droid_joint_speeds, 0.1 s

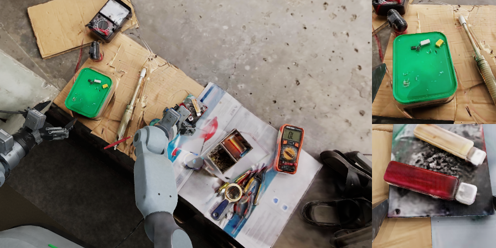R joints -31 85 -28 41 73 -10 41, 595 -112 6, 54 -15 -83, -26 -97 0, 93. L joints 93 -70 -26 -115 -18 27 -5, 418 224 232, 81 -10 -58, -13 -99 0, 101. Camera 361 -217 1198, 17 8 -98, 41 -91 0

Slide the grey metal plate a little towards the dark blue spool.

[0.04, 0.10, -0.15, -0.06, 0.27, 0.30, 0.31, 0.20, 0.00, 0.00, 0.00, 0.00, 0.00, 0.00, 0.00, 0.00]
